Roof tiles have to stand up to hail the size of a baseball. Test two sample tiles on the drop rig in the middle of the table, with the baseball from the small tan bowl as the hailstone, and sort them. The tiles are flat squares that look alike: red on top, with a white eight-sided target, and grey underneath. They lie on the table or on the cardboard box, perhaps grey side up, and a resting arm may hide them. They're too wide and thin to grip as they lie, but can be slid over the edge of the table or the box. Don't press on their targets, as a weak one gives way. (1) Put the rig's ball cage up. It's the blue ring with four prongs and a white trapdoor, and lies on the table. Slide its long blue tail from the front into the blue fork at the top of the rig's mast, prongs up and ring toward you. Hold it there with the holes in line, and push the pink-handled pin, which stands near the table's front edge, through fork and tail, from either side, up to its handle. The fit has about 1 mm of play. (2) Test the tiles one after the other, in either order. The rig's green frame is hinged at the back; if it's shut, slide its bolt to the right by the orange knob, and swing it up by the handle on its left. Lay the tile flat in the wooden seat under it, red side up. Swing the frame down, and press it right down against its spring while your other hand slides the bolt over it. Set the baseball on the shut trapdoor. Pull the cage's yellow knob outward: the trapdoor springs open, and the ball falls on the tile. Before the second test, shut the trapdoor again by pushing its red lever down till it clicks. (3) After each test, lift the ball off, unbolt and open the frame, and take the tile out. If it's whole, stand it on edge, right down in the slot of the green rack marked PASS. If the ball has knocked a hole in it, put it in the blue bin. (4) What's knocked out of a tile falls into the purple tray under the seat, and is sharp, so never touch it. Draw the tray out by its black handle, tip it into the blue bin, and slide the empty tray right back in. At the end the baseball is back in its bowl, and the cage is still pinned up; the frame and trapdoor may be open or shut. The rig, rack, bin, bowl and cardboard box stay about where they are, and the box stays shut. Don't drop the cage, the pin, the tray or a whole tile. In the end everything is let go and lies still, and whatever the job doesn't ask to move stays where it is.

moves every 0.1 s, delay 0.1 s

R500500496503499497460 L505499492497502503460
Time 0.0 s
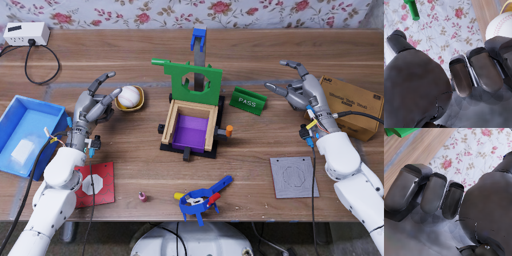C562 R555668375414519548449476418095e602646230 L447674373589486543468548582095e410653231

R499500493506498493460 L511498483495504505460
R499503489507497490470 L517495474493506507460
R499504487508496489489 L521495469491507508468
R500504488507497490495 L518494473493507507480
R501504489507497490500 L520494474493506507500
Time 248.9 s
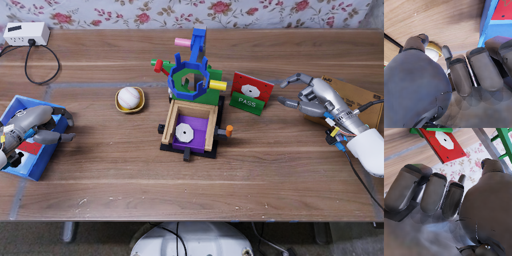C562 R560670364414543527467494406034e620606251 L414689346541591509469504595030e377582245

L526505492510514508500e501508502
L526504493510513507500
L527503493510514508500
L527504492510514508500
L528505491510514508500
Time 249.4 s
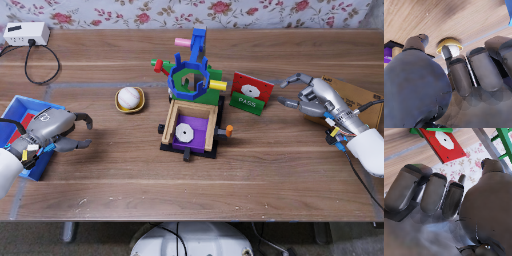C562 R560670364414543527467494406034e620606251 L426690343530594518496483598030e378584248

L528506490510514508500
L528506490510514509500e502509503
L528507490510514509500e501510501
L528505492510513508500
L529503492511513508500
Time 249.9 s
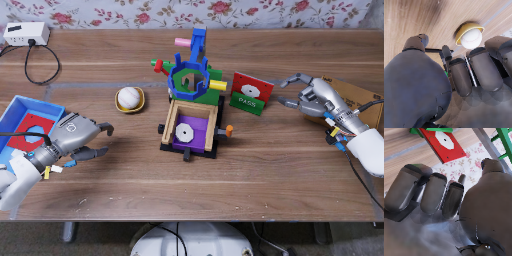C562 R560670364414543527467494406034e620606251 L439693339520594529525467591030e379586252

L530504491511514508500
L529506489511514508500e504510506
L528507489511513509500e503512504
L528506491511512508500
L530505491511513508500
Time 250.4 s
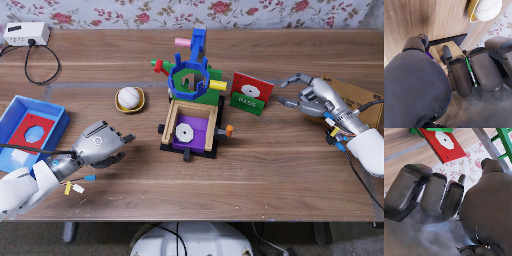C562 R560670364414543527467494406034e620606251 L453695335513589544551456573030e382589256

L530506490511513509500
L528507489511512509500
L528508488511512509500e509510511
L527508488511513509500e509510511
L527507490512512509500
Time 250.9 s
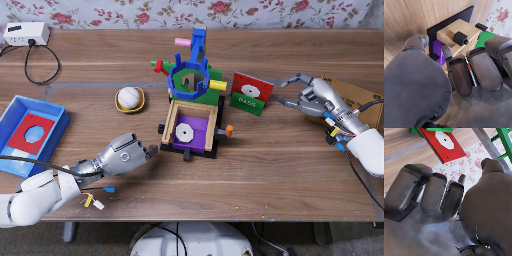C562 R560670364414543527467494406034e620606251 L466697331511579560573453549030e387592263

L526506493512512509500
L524509491511512509500
L523509492512512509500
L522509493512512510500
L521509493512512510500e513508510
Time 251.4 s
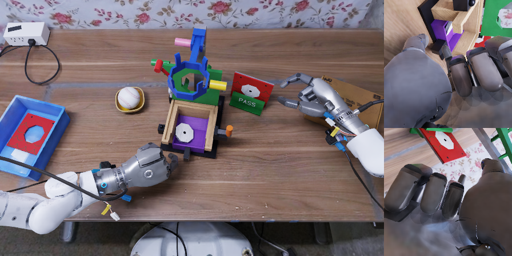C562 R560670364414543527467494406034e620606251 L480700328514566573588458521030e394595271

L520508494512512510500e511509507
L517508497511510508500
L512504499507506505500
L509504500507506505500
L508505499507507506500
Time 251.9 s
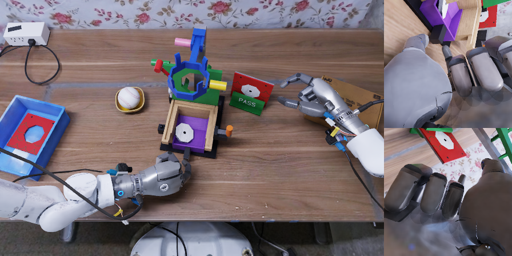C562 R560670364414543527467494406034e620606251 L488703326519554582595470498030e400598275

L508505499507506505500e503505501
L505503500505504504500e498505497
L504503501505504504500
L506502502506505504500
L507503501507506505500
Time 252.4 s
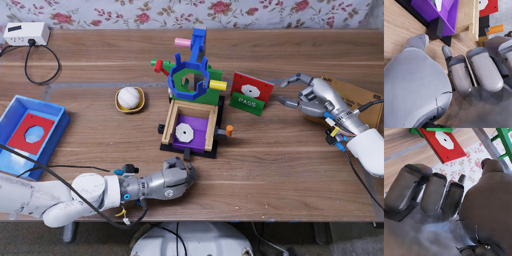C562 R560670364414543527467494406034e620606251 L491705325523547585597479485030e402599277

L506504501506506505500
L502503500503503503500
Le497503497
Le495503496
hold
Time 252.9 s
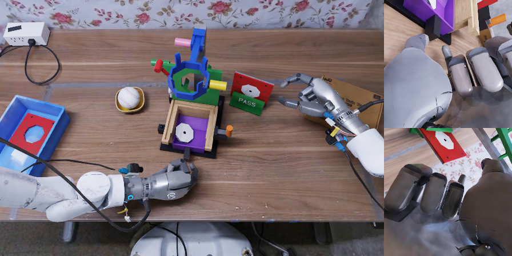C562 R560670364414543527467494406034e620606251 L493706326526542587597486478030e404599278

L502500498
L502500498
L501500498
hold
hold
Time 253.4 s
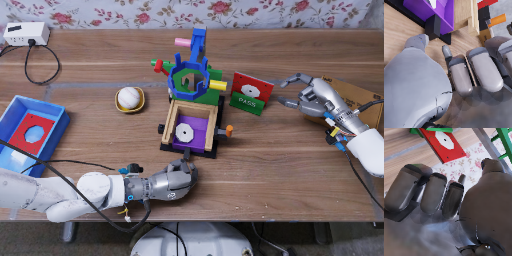C562 R560670364414543527467494406034e620606251 L493706326526542587596485478030e404599278

hold
L501502504
L502505508
L502506513
L502506514
L501505513
L500504508
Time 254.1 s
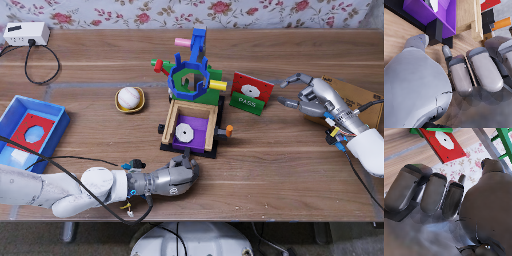C562 R560670364414543527467494406034e620606251 L494708330526542587596485478030e406601278

L500503506
L501503507
L501503509
L501503509
L500503507
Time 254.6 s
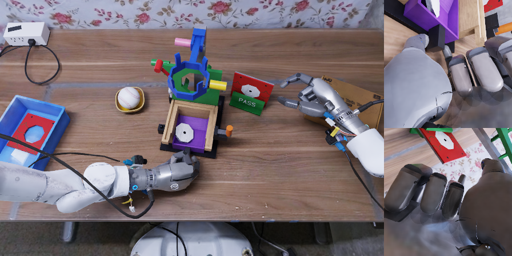C562 R560670364414543527467494406034e620606251 L495709333526542587596485478030e407603279

L500502505
L500501503
hold
hold
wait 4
L500500500500500500469
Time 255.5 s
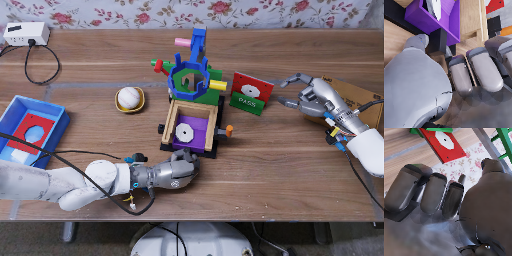C562 R560670364414543527467494406035e620606251 L495710334526542587596485478030e408604279

L500500500500500500469
L500500500500500500489
L500500500500500500489
L500500500500500500489
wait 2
L498499492
L497498485
L495499474
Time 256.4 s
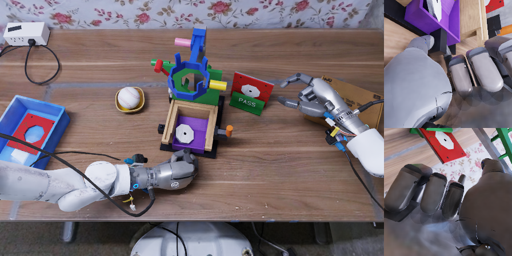C562 R560670364414543527467494406035e620606251 L495710333526542587596485478014e407604279

L494498469
L494498465
L494498465
L494498465
L494498466e483502486
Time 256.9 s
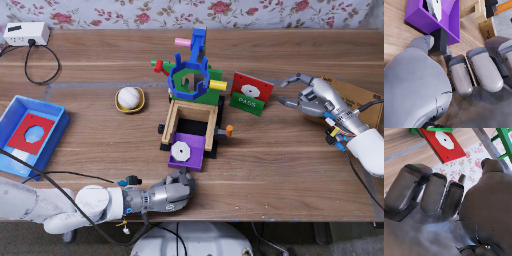C562 R560670364414543527467494406035e620606251 L492710317526542587596486478014e402602276

L494496467e480502483
L494494468
L491490472499493498490
L486489476499488499490
L480489484499483499490e474504470
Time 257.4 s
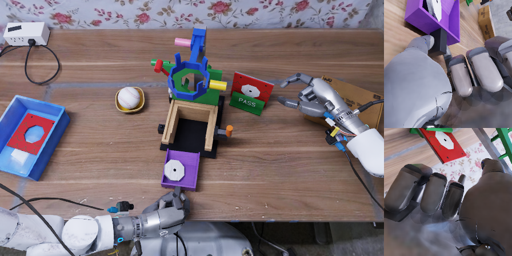C562 R560670364414543527467494406035e620606251 L487707303521542588598485484014e394602269

L477490490498481499490e473506466
L473489499498479498490
L474486502499480498490
L471487508499480499490
L470488511499481499490e485501473
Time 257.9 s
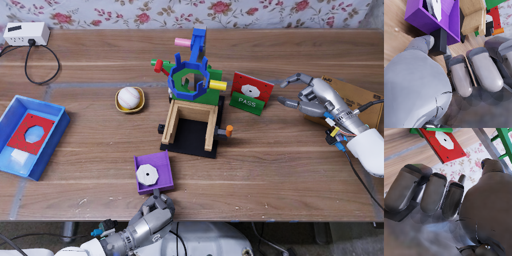C562 R560670364414543527467494406035e620606251 L473703301491544590597485517014e385604256

L482492508500488499490e488502478
L483491512500488499490
L478489518500486499490
L480489517500488499490
L482488518501488499490
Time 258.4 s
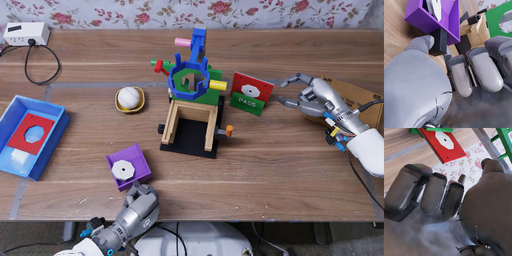C562 R560670364414543527467494406035e620606251 L461700307469545584590486541014e380604249

L478488522501486500490
L480489520500487500490
L481488521500488499490
L479487524501486499490
L480488523502487499490
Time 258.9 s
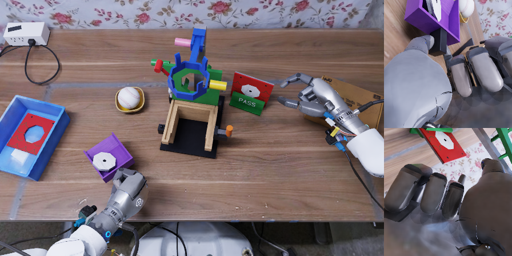C562 R560670364414543527467494406035e620606251 L450697316451546574578487561014e380603248

L482489523501488499490
L478490524500486500490
L480489524501487500490
L482487526502488500490
L478489527502486500490
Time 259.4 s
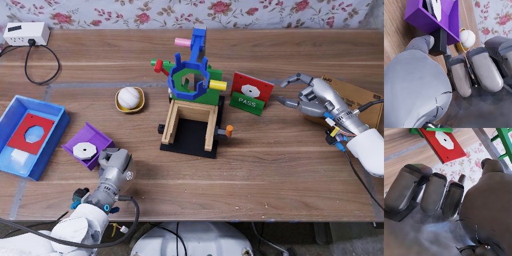C562 R560670364414543527467494406035e620606251 L439693326435546560562487577014e381602252

L481490525502488500490
L482490525502487500490
L478492526501485500490
L483491523502488500490
L483491524502487500490
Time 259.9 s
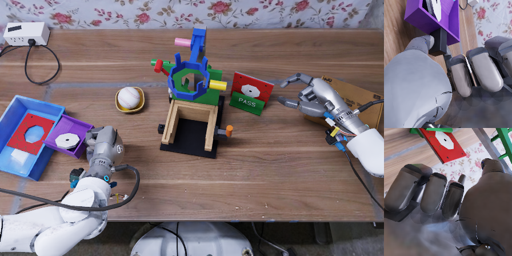C562 R560670364414543527467494406035e620606251 L428691337422546543542487590014e385602258

L478494525501484500490
L483493522501488500490
L483493524502488499490
L478496525501484500490
L483495521502488500490
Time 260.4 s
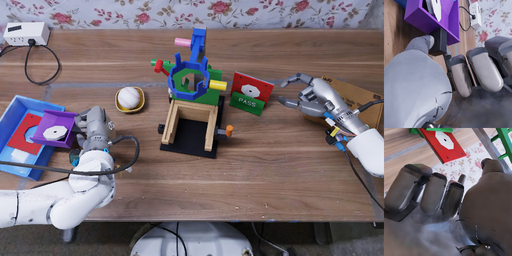C562 R560670364414543527467494406035e620606251 L418690347414546523519488597014e390603265

L485495522502488500490
L479499522501483500490
L476497526502480500490
L478496527503480500490
L480497523502480500490e533504523
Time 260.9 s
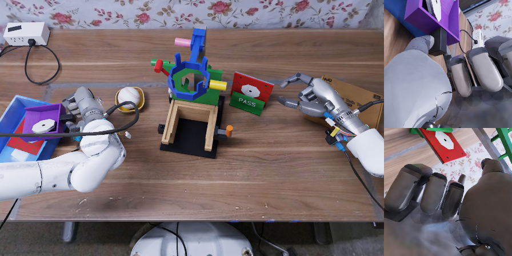C562 R560670364414543527467494406035e620606251 L408690357411546498491487599014e400606273

L481498520502480501490e537503523
L483494519502480502490
L485493516502480502490
L490492510505486494490
L493492504508492487490
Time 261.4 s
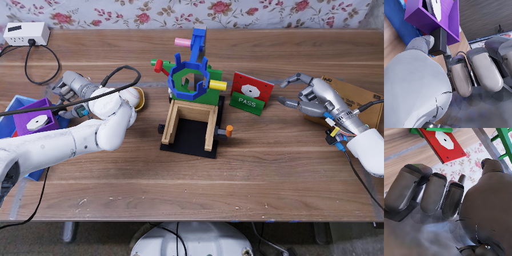C562 R560670364414543527467494406035e620606251 L401689365417547470459485590014e415609281

L493490501510496484490e471481493
L497489501511499483490e468479489
L496486501511501484490
L494488497510500483490
L494489496510500482490
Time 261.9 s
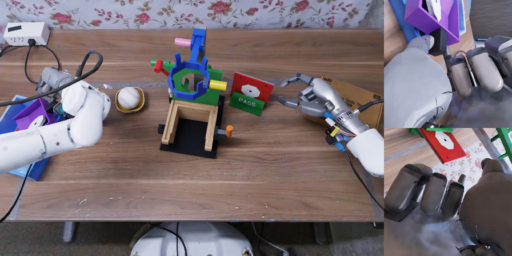C562 R560670364414543527467494406035e620606251 L398686364435572475450484585014e402603275

L494488496511500482490
L492488495511500482490
L491487494511500482490
L489485494511500482490
L487484494511500483490
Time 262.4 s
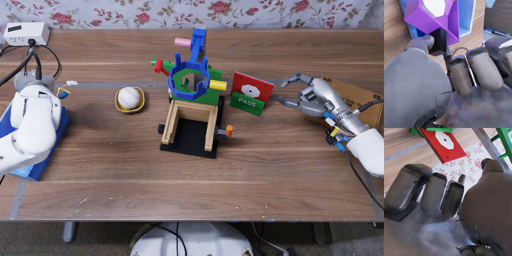C562 R560670364414543527467494406035e620606251 L393682361462592489445487582014e385602259

L491488497507500491490
L497492500503500498490
L503497502
L502498502
L501498501
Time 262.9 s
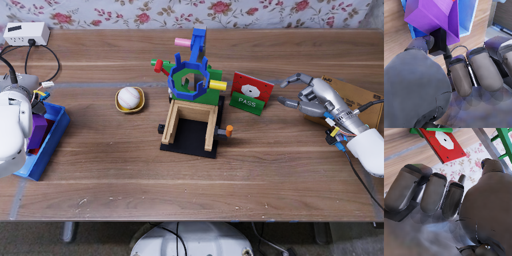C562 R560670364414543527467494406035e620606251 L390679360472596496443487581014e379600250

L500497501
L500498501
hold
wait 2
L501488500
L503476499501502501490
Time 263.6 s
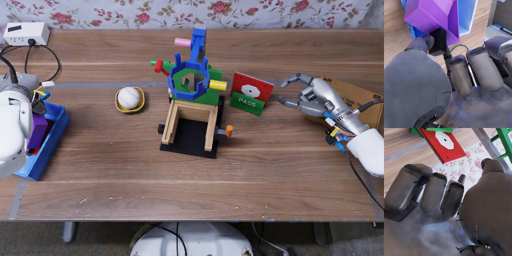C562 R560670364414543527467494406035e620606251 L391678360472596496443487581014e379600249

L515473497503508505490
L528479492504513508490
L526494490501510505490
L526499488501510506490
L528495488504513508490
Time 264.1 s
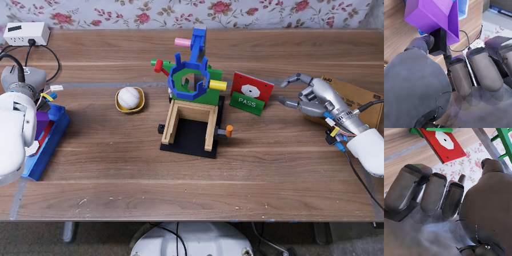C562 R560670364414543527467494406035e620606251 L399668358463593506457478587014e377598246

L526498489502511505490
L526504487501510505490
L530503486503512508490
L528505486502511506490
L527509483501510505490
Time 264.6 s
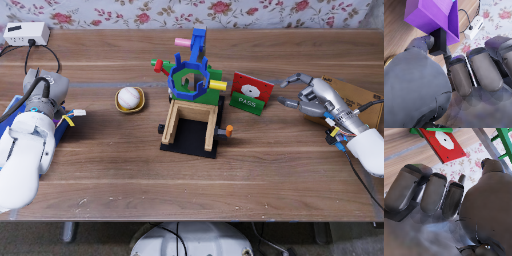C562 R560670364414543527467494406035e620606251 L413665354455587521479466592014e376599243

L528507484503512507490
L527508485502511505490
L527512482501511505490
L529509482503512506490e500503499
L527510483502511505490e501502500
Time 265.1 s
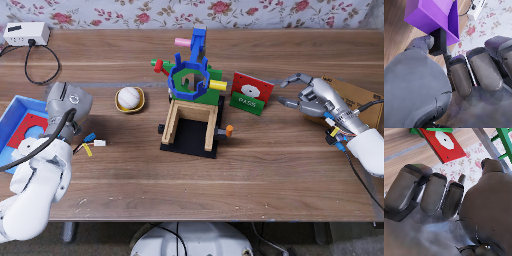C562 R560670364414543527467494406035e620606251 L426667348451579536501459591014e376601241

L526511482502511505490
L529509482503513507490
L526510482502511505490
L524513480501511505490
L527511479503513506490
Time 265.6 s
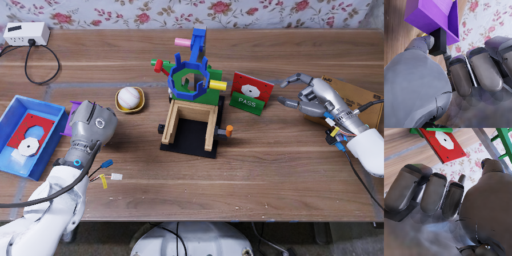C562 R560670364414543527467494406035e620606251 L439669340452572551524455586014e376603240

L523510481502511505490
L522513480501511505490
L526510478503513507490
L521510481502511505490
L520512480502511505490e501500501
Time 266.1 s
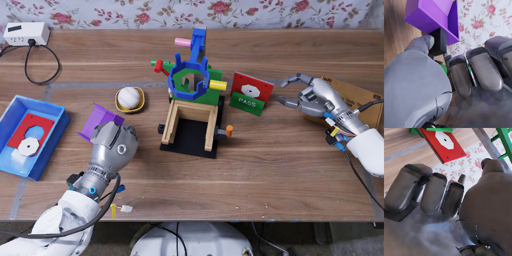C562 R560670364414543527467494406035e620606251 L452672332458563566546453575014e376606238

L524510478504513507490e501500502
L519511481502511506490
L518512481501511505490
L521510479503514507490
L517510482502511505490
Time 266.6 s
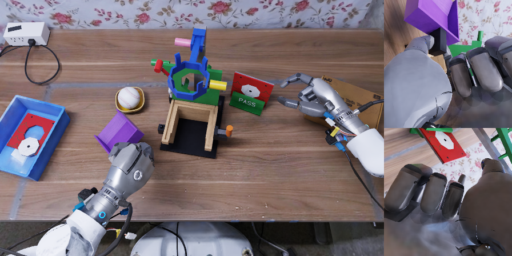C562 R560670364414543527467494406035e620606251 L463675322468555578565453560014e377606237

L514513481502510506490
L519512478504514507490
L515511481502511505490e501498506
L513514482501510506490e502497508
L518514480504514508490
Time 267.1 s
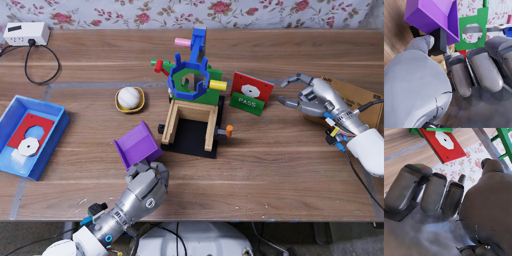C562 R560670364414543527467494406035e620606251 L472679313480547586580458542014e377607237

L513511484502511505490
L510515486501510506490
L514518483503514508490
L518525480503518509490
L515529483502518509490e507499521
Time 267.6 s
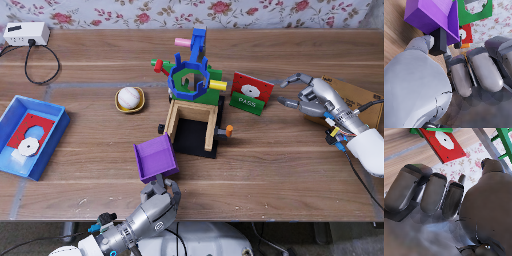C562 R560670364414543527467494406035e620606251 L481686304497541591592466518014e378607240

L512530488502518509490e509499525
L510530490502518510490
L504520495502510507490
L503517498502510506490
L505518498501512506490
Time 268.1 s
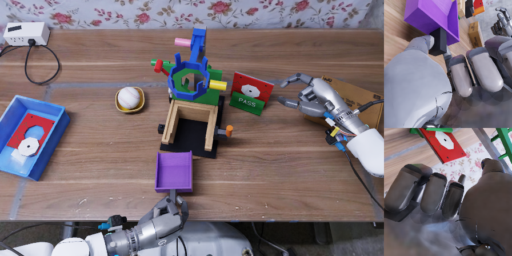C562 R560670364414543527467494406035e620606251 L487698298517539591597478491014e381607248

L503517500501511506490
L501511507501505504490
L501507511501502502490
L501505511
L501505509500501501490
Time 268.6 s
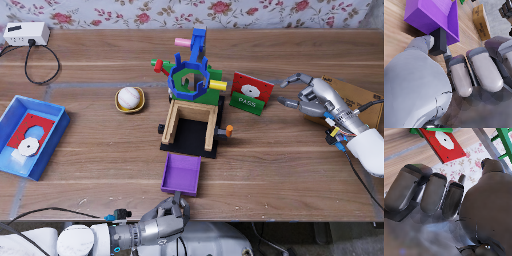C562 R560670364414543527467494406035e620606251 L488704299525539589597485479014e384607253

L501505507
L501504508500501501490
L501504508
L500504507500501500490
L500503504
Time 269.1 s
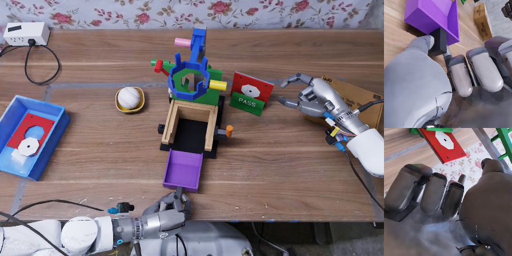C562 R560670364414543527467494406035e620606251 L489706303527539588596486477014e385608256

L499502502
hold
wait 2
L500502503501500501490
L500503506
L500503506
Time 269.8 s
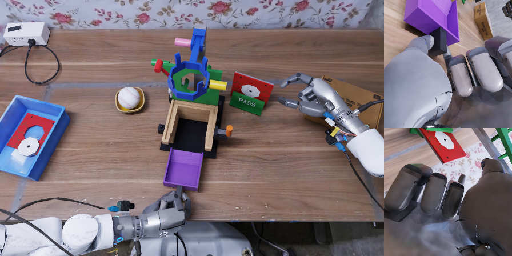C562 R560670364414543527467494406035e620606251 L489706304527539588596486477014e386608257

L500504506501500500490
L501504506
L500504505
L501502506
L501501507501500500490
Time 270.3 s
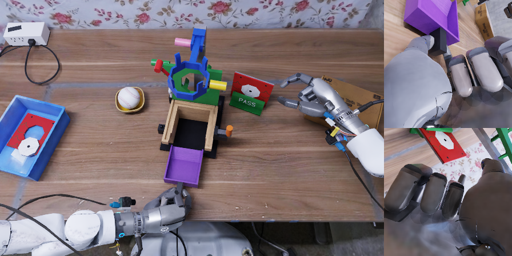C562 R560670364414543527467494406035e620606251 L489708307527538588596486476014e388609258

L501500507
L501500506
L501500507
L501500507
L501500507
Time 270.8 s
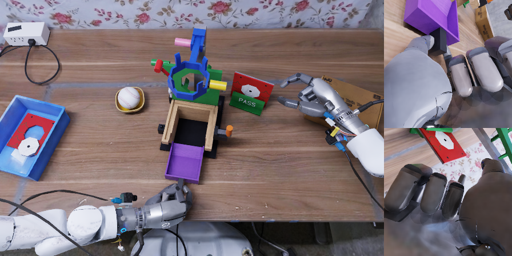C562 R560670364414543527467494406035e620606251 L490708310527537589596487476014e389610260

L501500507
L501500507
L501500507
L502500507
L501500507
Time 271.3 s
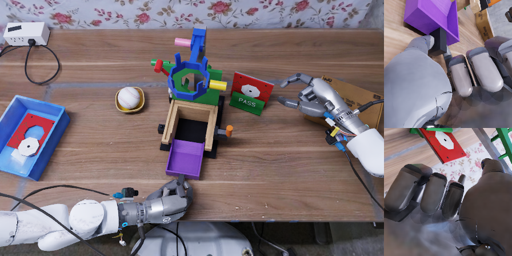C562 R560670364414543527467494406035e620606251 L491709313527537589596487476014e390610261

L501500507
L501500507
L501500506
L501500507
L501500508
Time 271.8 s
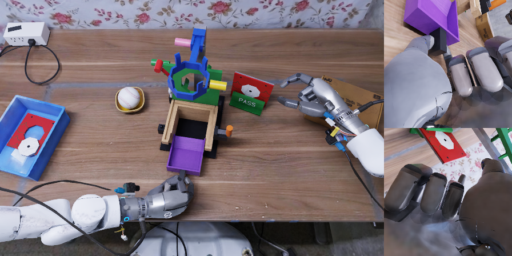C562 R560670364414543527467494406035e620606251 L491709316527537589596487476014e391610262

L501500507
L501500507
L501500507
L501500507
L501501507
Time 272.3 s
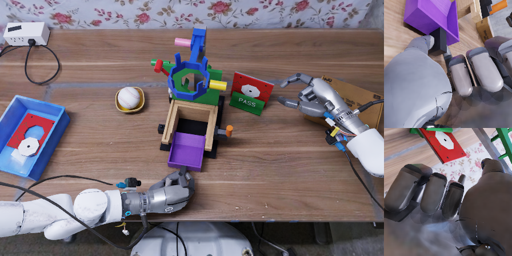C562 R560670364414543527467494406035e620606251 L492708319527537589596486476014e392611264

L501501507
L501500506
L500500506
L500501507
L500501507
